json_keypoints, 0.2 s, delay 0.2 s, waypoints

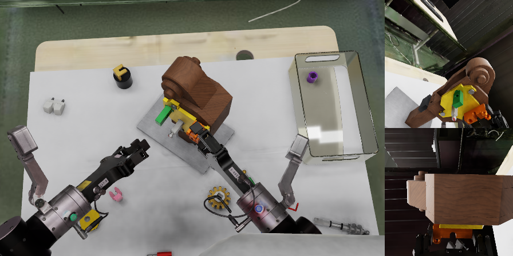R 345 46 232, 78 63 1, 1 1 -100, 60. L 328 158 224, 70 -67 -25, -28 -57 77, 20. Camera 112 64 964, 32 -1 -95, -3 -100 0
{"right": {"points": [250.9, -28.9, 230.6, 344.2, 45.8, 272.3, 344.9, 46.5, 192.1]}, "left": {"points": [244.4, 238.7, 253.8, 322.7, 146.7, 239.9, 334.1, 169.9, 208.7]}}

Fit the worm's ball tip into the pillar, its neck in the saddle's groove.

{"right": {"points": [241.8, -34.5, 231.1, 336.2, 39.3, 274.3, 336.1, 40.0, 188.8]}, "left": {"points": [244.6, 238.8, 253.5, 322.8, 146.5, 239.9, 334.3, 170.1, 208.2]}}
